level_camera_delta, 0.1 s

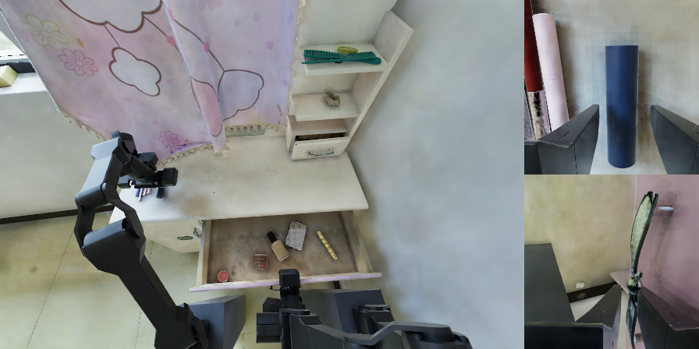R 87 730 -9, -1 92 40, -7 -40 91, 8. L -387 608 330, 1 99 14, 100 -1 6, 33. Camera 640, 0 85 53, 100 0 0

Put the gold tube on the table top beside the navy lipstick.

R500500500500500500495 L542482487503514502501
